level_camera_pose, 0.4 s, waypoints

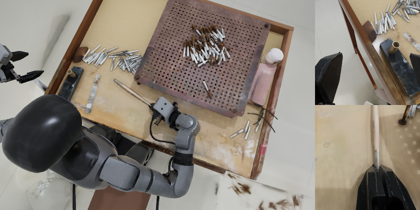R -11 741 166, -72 51 48, 56 1 83, 4. L -396 610 278, 60 57 56, 69 -1 -72, 80. Camera 749, 1 97 22, 100 -1 0
R497685291428551548556501583004 L401653319560557556569499428080

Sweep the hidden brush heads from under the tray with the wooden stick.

R499679289427549548556502583000
